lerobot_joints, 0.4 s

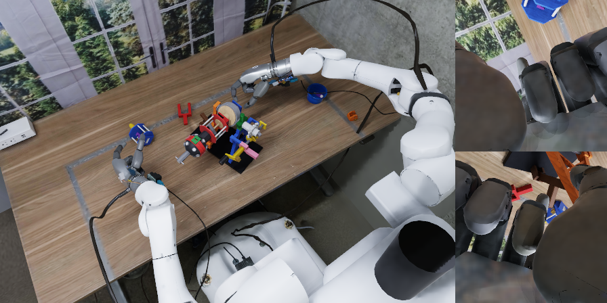R joints -2 -61 -71 -78 10 30 23, 581 -154 148, -16 48 -86, -97 -25 4, 31, tips -59 -133 236, -57 -174 236, -24 -130 145, -1 -129 144, 15 -131 138. L joints 59 29 5 -118 -37 42 34, 618 236 165, 66 -72 -24, 46 63 -63, 78, tips -67 124 222, -69 217 221, -26 152 124, -7 162 127, 13 158 114. Camera -15 290 1093, 42 -27 -87, -54 -84 0
{"right_j1.pos": -2.4, "right_j2.pos": -61.4, "right_j3.pos": -70.6, "right_j4.pos": -77.8, "right_j5.pos": 9.7, "right_j6.pos": 30.3, "right_j7.pos": 23.4, "right_grip.pos": 33, "right_thumb_x.pos": -58.8, "right_thumb_y.pos": -133.4, "right_thumb_z.pos": 235.9, "right_index_x.pos": -57.1, "right_index_y.pos": -173.7, "right_index_z.pos": 236.4, "right_middle_x.pos": -24.3, "right_middle_y.pos": -130.2, "right_middle_z.pos": 144.8, "right_ring_x.pos": -1.3, "right_ring_y.pos": -129.1, "right_ring_z.pos": 144.3, "right_little_x.pos": 15.1, "right_little_y.pos": -131.5, "right_little_z.pos": 138.4, "left_j1.pos": 59.3, "left_j2.pos": 28.7, "left_j3.pos": 5.1, "left_j4.pos": -117.8, "left_j5.pos": -37.3, "left_j6.pos": 42.4, "left_j7.pos": 34.1, "left_grip.pos": 83, "left_thumb_x.pos": -66.9, "left_thumb_y.pos": 123.9, "left_thumb_z.pos": 222.4, "left_index_x.pos": -69.3, "left_index_y.pos": 217.2, "left_index_z.pos": 221.2, "left_middle_x.pos": -25.7, "left_middle_y.pos": 152.1, "left_middle_z.pos": 124.4, "left_ring_x.pos": -7.4, "left_ring_y.pos": 162.0, "left_ring_z.pos": 127.1, "left_little_x.pos": 13.5, "left_little_y.pos": 157.7, "left_little_z.pos": 113.7}

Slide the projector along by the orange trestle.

{"right_j1.pos": -2.6, "right_j2.pos": -51.5, "right_j3.pos": -72.0, "right_j4.pos": -65.0, "right_j5.pos": 4.6, "right_j6.pos": 37.3, "right_j7.pos": 20.7, "right_grip.pos": 35, "right_thumb_x.pos": -58.7, "right_thumb_y.pos": -133.7, "right_thumb_z.pos": 235.8, "right_index_x.pos": -56.8, "right_index_y.pos": -173.1, "right_index_z.pos": 236.3, "right_middle_x.pos": -24.3, "right_middle_y.pos": -130.2, "right_middle_z.pos": 144.8, "right_ring_x.pos": -1.3, "right_ring_y.pos": -129.1, "right_ring_z.pos": 144.4, "right_little_x.pos": 15.1, "right_little_y.pos": -131.5, "right_little_z.pos": 138.4, "left_j1.pos": 50.3, "left_j2.pos": 20.6, "left_j3.pos": 5.2, "left_j4.pos": -114.3, "left_j5.pos": -39.3, "left_j6.pos": 56.3, "left_j7.pos": 41.3, "left_grip.pos": 85, "left_thumb_x.pos": -66.8, "left_thumb_y.pos": 124.2, "left_thumb_z.pos": 222.5, "left_index_x.pos": -69.2, "left_index_y.pos": 216.9, "left_index_z.pos": 221.2, "left_middle_x.pos": -25.7, "left_middle_y.pos": 152.1, "left_middle_z.pos": 124.4, "left_ring_x.pos": -7.4, "left_ring_y.pos": 162.0, "left_ring_z.pos": 127.1, "left_little_x.pos": 13.5, "left_little_y.pos": 157.7, "left_little_z.pos": 113.7}
